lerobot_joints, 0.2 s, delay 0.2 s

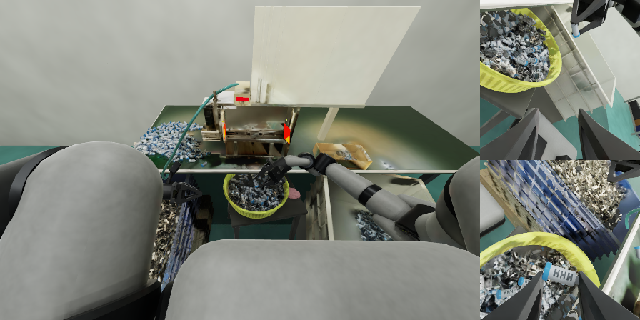R joints -17 34 -30 -90 -14 -44 -71, 442 -7 75, -21 76 -61, 61 59 53, 31. L joints -20 74 -49 -93 70 8 -67, 393 213 70, 12 -96 -27, -62 -28 73, 36. Torso joints 501. Base. Camera 64 58 588, 69 1 -72, 1 -100 0
{"right_j1.pos": -16.8, "right_j2.pos": 33.6, "right_j3.pos": -30.1, "right_j4.pos": -90.0, "right_j5.pos": -14.4, "right_j6.pos": -44.4, "right_j7.pos": -70.6, "right_grip.pos": 35, "left_j1.pos": -19.5, "left_j2.pos": 74.1, "left_j3.pos": -48.7, "left_j4.pos": -93.0, "left_j5.pos": 69.7, "left_j6.pos": 8.3, "left_j7.pos": -67.3, "left_grip.pos": 40, "t1.pos": 501.4, "forward.pos": 0.0, "left.pos": 0.0, "turn_left.pos": 0.0}

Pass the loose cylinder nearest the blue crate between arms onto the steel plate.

{"right_j1.pos": -16.8, "right_j2.pos": 34.7, "right_j3.pos": -29.2, "right_j4.pos": -90.7, "right_j5.pos": -13.3, "right_j6.pos": -47.1, "right_j7.pos": -70.1, "right_grip.pos": 1, "left_j1.pos": -19.5, "left_j2.pos": 59.5, "left_j3.pos": -46.0, "left_j4.pos": -89.9, "left_j5.pos": 73.8, "left_j6.pos": 15.9, "left_j7.pos": -68.7, "left_grip.pos": 34, "t1.pos": 501.4, "forward.pos": 0.0, "left.pos": 0.0, "turn_left.pos": 0.0}
